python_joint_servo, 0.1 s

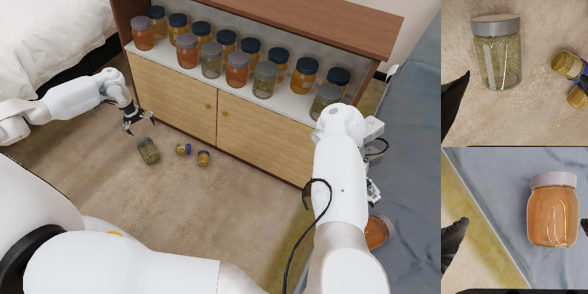R joints 28 24 -64 80 146 -41 80, 548 -564 452, 18 -43 -88, -54 -80 28, 101. L joints 22 -58 8 -56 -137 26 -68, 580 284 159, 15 -21 -97, 83 -51 24, 100. Camera 6 -415 1171, 53 29 -80, 51 -86 3
right.servo_j([0.493, 0.425, -1.114, 1.399, 2.540, -0.723, 1.392])
right.gripper.move(0.101)
left.servo_j([0.383, -1.019, 0.146, -0.983, -2.398, 0.448, -1.189])
left.gripper.move(0.100)

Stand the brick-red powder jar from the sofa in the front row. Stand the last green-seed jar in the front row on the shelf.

right.servo_j([0.623, 0.440, -1.280, 1.364, 2.569, -0.724, 1.369])
left.servo_j([0.359, -1.023, 0.184, -0.936, -2.420, 0.441, -1.191])
left.gripper.move(0.101)
